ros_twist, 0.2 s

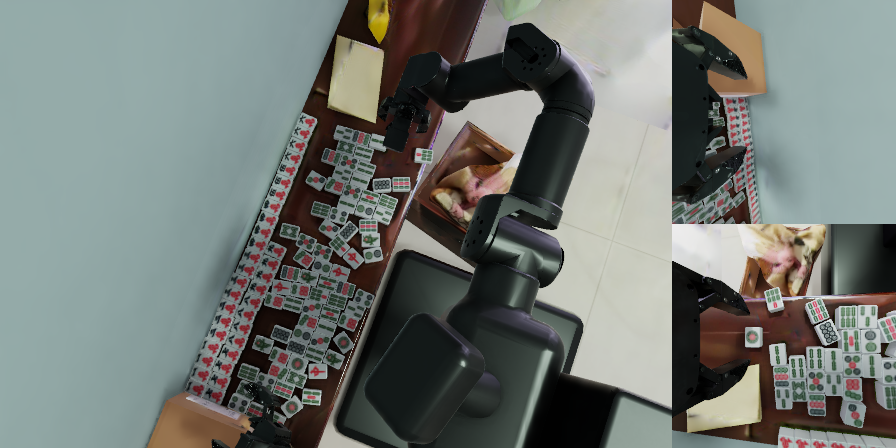R 245 -543 52, 0 -1 -100, 100 0 0, 54. L 375 224 268, 81 -12 -57, -14 -99 1, 82. Camera 231 -30 1489, 5 -14 -99, -93 -36 0

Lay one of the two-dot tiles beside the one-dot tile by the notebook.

right_twist: {linear: {x: -0.017, y: 0.131, z: 0.051}, angular: {x: 0.02, y: 0.00, z: 0.15}}
right_gripper: {position: 0.058}
left_twist: {linear: {x: 0.000, y: 0.000, z: 0.000}, angular: {x: 0.00, y: 0.00, z: 0.00}}
left_gripper: {position: 0.082}
